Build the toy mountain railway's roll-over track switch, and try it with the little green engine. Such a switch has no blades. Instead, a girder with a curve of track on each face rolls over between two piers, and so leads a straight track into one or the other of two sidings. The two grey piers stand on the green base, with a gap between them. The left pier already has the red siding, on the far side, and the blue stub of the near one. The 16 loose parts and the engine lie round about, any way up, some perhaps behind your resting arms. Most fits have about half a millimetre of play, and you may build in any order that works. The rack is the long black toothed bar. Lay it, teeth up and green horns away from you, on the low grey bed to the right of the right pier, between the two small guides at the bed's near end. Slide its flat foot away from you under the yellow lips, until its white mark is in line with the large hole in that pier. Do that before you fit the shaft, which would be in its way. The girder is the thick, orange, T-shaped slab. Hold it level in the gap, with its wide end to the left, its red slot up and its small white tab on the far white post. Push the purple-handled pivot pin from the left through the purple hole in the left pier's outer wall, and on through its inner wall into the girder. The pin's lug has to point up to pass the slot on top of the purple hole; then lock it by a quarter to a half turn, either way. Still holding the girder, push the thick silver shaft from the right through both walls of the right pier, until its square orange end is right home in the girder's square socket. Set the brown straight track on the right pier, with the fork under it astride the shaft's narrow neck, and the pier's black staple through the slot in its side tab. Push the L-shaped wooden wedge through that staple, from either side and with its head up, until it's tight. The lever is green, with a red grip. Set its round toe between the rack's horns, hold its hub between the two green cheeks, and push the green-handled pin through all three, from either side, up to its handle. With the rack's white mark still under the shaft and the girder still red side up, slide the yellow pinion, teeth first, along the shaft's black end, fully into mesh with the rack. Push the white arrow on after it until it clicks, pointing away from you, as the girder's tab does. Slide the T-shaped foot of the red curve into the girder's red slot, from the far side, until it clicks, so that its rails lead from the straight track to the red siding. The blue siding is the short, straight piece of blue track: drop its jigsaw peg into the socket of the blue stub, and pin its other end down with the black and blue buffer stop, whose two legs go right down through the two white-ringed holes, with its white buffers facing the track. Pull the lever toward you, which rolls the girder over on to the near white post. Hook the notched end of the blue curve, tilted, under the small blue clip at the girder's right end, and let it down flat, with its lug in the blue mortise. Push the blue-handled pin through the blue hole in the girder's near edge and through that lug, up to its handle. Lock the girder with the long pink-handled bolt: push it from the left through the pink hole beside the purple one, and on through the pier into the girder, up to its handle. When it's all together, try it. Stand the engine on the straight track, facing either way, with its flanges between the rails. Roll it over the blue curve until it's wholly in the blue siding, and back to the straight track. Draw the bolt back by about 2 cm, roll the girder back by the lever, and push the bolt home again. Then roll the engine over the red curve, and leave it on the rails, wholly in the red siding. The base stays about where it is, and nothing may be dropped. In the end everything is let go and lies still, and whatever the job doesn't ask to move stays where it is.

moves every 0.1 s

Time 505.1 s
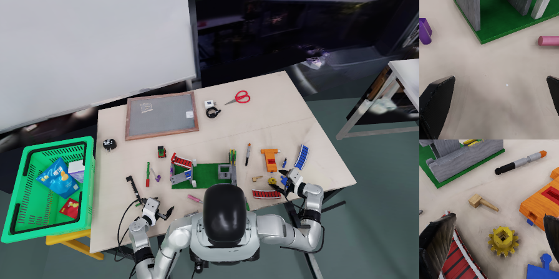C559 R565759351428543555563508577082e580734284 L446766325545550574587494451082e447731253

L491495504498493501460
L481490508496486501460
L471486512494478501463
L465486514492474501482
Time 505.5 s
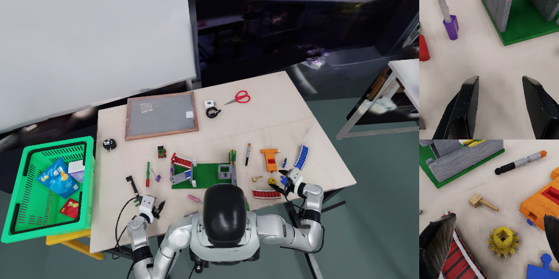C559 R565759351428543555563508577082e580734284 L439763328530555578595493468036e445730254

L463490514491472501493
L463493513491472501500
L459500514490468502500
L454505515489465502500
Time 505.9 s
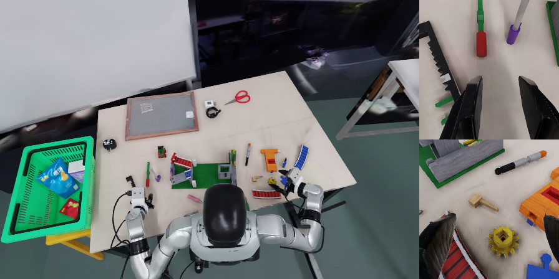C559 R565759351428543555563508577082e580734284 L426761335499563578600495505032e441733261

L455512513488466501500
L457518508487468501500
L467519504489475501500
L476518502491482501500
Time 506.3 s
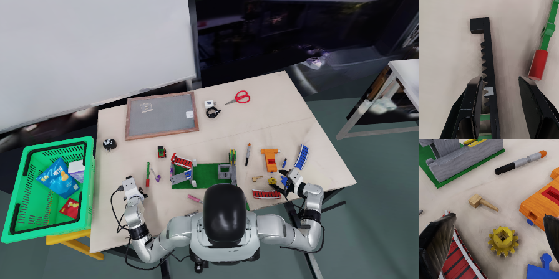C559 R565759351428543555563508577082e580734284 L413765340472571565591499540032e439739275

L487513499494491500500
L493506499497496501500
L497501499
L498498500
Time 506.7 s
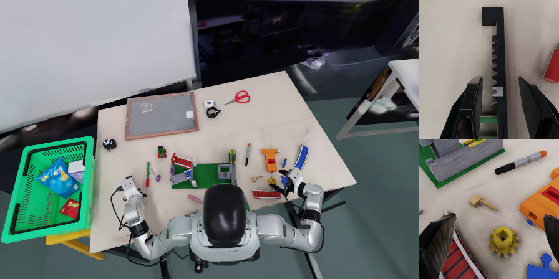C559 R565759351428543555563508577082e580734284 L411768340469573561589500546032e440740278

L499498501
L499498502
L499498502
L499498502
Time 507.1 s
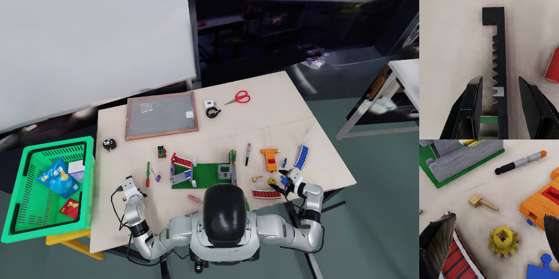C559 R565759351428543555563508577082e580734284 L411768340469573560589500546032e440740278

L499498501
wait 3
L497505505
L495510509
L495512510
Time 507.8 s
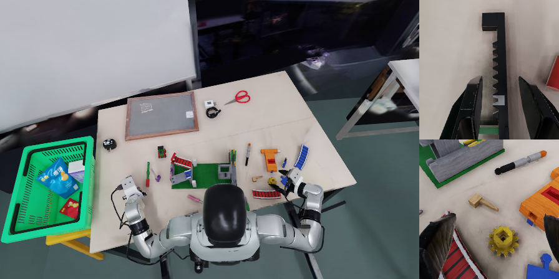C559 R565759351428543555563508577082e580734284 L410769342468573561589501546032e439740279

L496511508
L496509507
L496508506
L497507505
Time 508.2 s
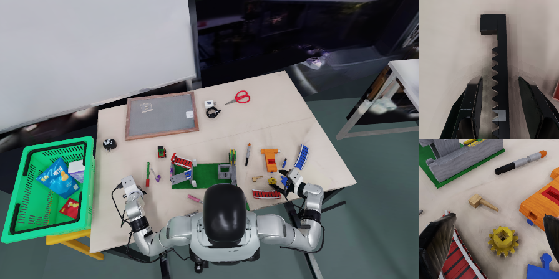C559 R565759351428543555563508577082e580734284 L408772345468573561589501546032e439740281

L497507504
L497507504
L497505504
L498504504
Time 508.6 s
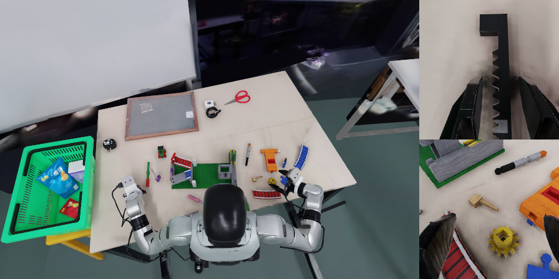C559 R565759351428543555563508577082e580734284 L408774346468573561589501546032e439740282

L499502502
hold
hold
hold
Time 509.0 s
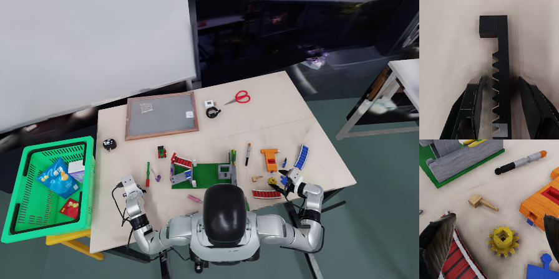C559 R565759351428543555563508577082e580734284 L407774346468573561589501546032e439740282

L500501500500499499469
L500501500500499500469
L500501499500500500484
L500501499500500500487
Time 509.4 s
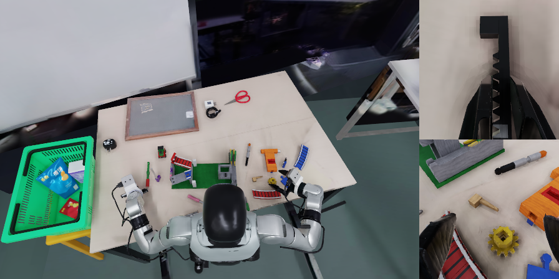C559 R565759351428543555563508577082e580734284 L407774347468573561589501546014e439740283

L500501499500500500487
L500501499500500500487
hold
hold
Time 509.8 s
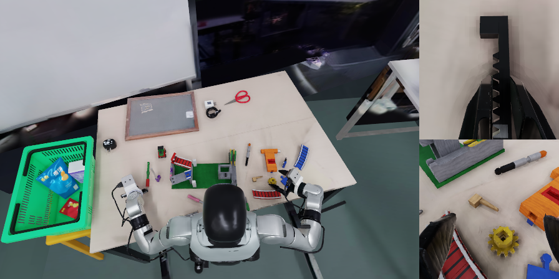C559 R565759351428543555563508577082e580734284 L407774347468572561589501546014e439740282

hold
hold
R496495499505495498460 L501490499
R492490499510491496460 L501478498
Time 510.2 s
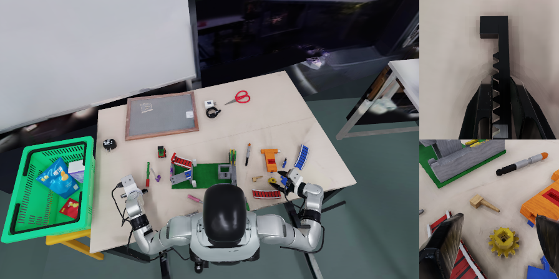C559 R564758351427542554561505579058e580734285 L407774346467573560589502546014e438740283

R486484498518484492460 L497464511505502501490
R482479497523479491477 L493455527511504503490
R479476496527475489490 L491451541516507508490
R478477496528474488500e505494511 L490450548519510510490
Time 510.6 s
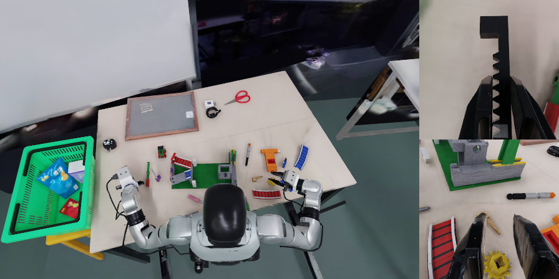C559 R558751350419537545538476589026e580734287 L405759355467563570591501541014e435736287

R478479495528474487500e506491513 L495445551521513516490
R476479494527473488500 L499442549522514519490
R476479494528474489500 L512440546522518522490
R478480494528474488500 L519437543522520524490
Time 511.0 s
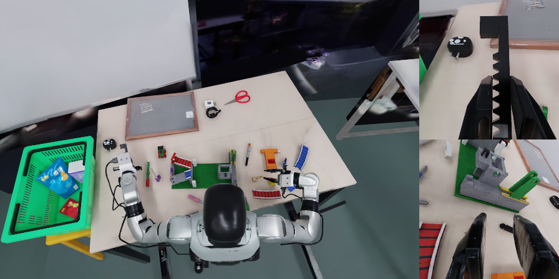C559 R550743348412537530504443582026e581732293 L405741372472536589596513525014e433733292

R478482494528474487500e503490519 L530438538520522526490
R478484495527474487500e504486521 L538439534520523527490
R478485494527474487500 L547444527518525529490
R477485494527474488500 L554448522517526530490
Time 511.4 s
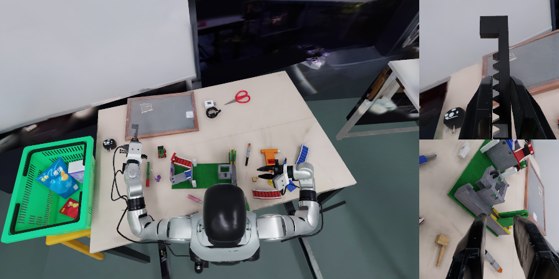C559 R543737347412544516470421554026e582728301 L418723383492510599592540503014e432730296

R478486494527475487500 L560456514516527531490
R477486493527474486500 L565462509515527531490
R478488493527474485500 L568470502514527531490
R478490493527474484500 L570475498513528531490
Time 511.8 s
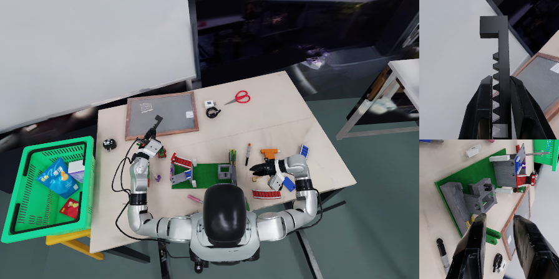C559 R536732346417555507446417512026e581723309 L440713386525497597569571485015e431728299

R478491493527474484500 L570485491512528531490
R478491494527474483500 L569491487511527532490
R479493494526475482500 L567500482510527532490
R480494495526476482500 L565504478510527532490
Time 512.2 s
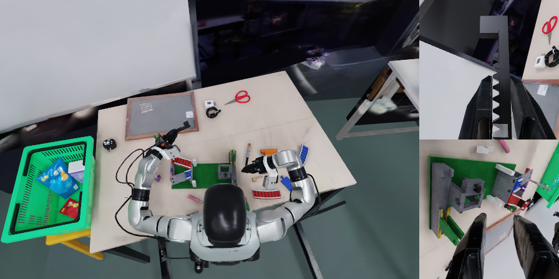C559 R528728345428569504434433467026e578716318 L463712382556502583530592477015e431725302

R480495495525476481500 L560513474510526532490
R479495495525476481500 L557517471511526532490
R479496495525477480500 L553522467511526532490
R480497496525477480500 L549525464512526531490
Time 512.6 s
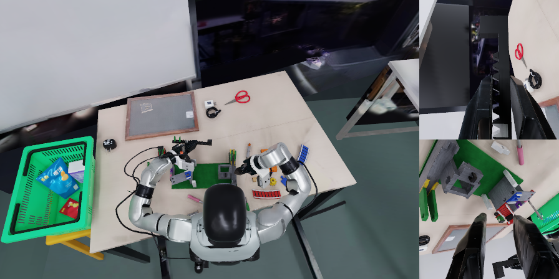C559 R522725344442581509436461434026e574708325 L481718374574518565492598483015e431724304

R482498497523480480500 L547526459513527529490
R484499498520482481500 L546525456515528526490
R488500499515487485500 L543515455515526516490
R491501499511490489500 L539507456514523509490
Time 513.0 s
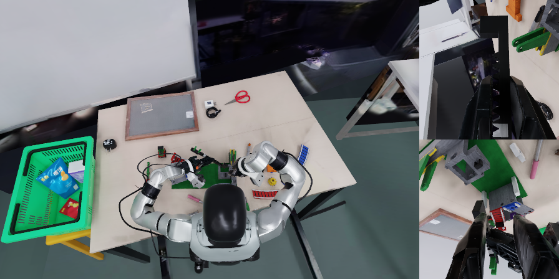C559 R516723343458589520449496414026e567698330 L498728357585535540458590510015e433725306

R495502500506495494500 L530497465511517501490
R497500500503497497500e498489499 L522493473509512497490
Re501490498 L511493487505506497490
R499499502 L505493495503503498490
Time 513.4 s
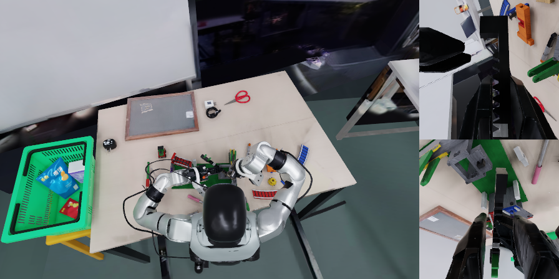C559 R515723343461589522453501412026e566695330 L506728349590532531461589523015e434727306

L501493501
R499499501 L501494501
R499498501 L500494501
R499498501 L500494502
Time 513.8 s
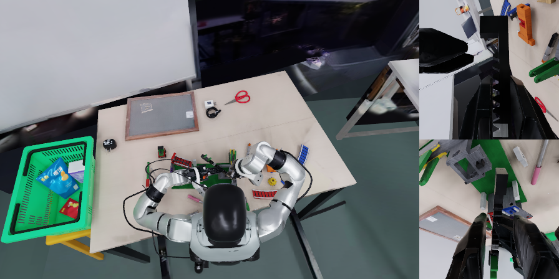C559 R515723343461589522453501412026e566695330 L506728349590531530461589524015e434727307

L500495502
L500496501
L500498500
hold
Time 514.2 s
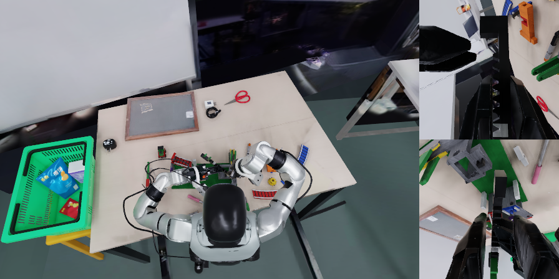C559 R515723343461589522453501412026e565695330 L506727349590530531462589524015e434727307

hold
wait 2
R499508501499501500500
R498515502
R497516502
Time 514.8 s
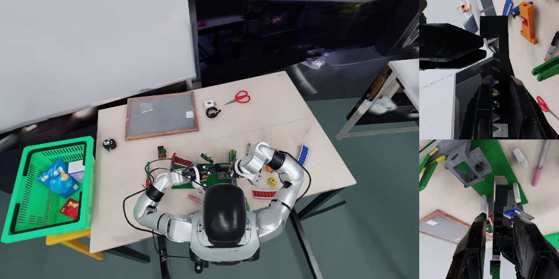C559 R514726343461590521452500412026e565697331 L506727349590530530462589524015e434727307

R497512502501501501500
R497510502e502502499
R497509501e502499499
R498509502
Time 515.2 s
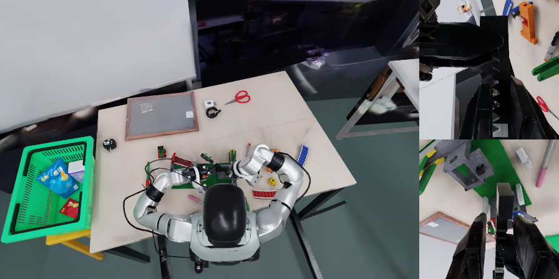C559 R513730345461589522450500413026e565699331 L506727349590530530462589524015e434727307

R497509500
R497509500
R497506500
R497504500e500498500
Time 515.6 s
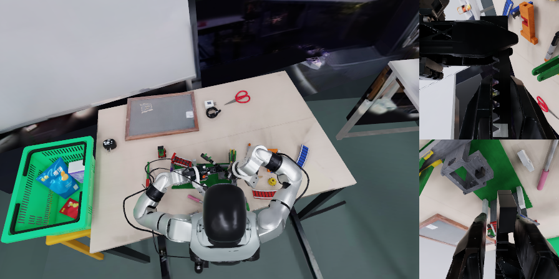C559 R512733345461589522451499413026e565701331 L506727349590530530462589524015e434727307

R499502499e501496499
R500502500
R499501498
hold
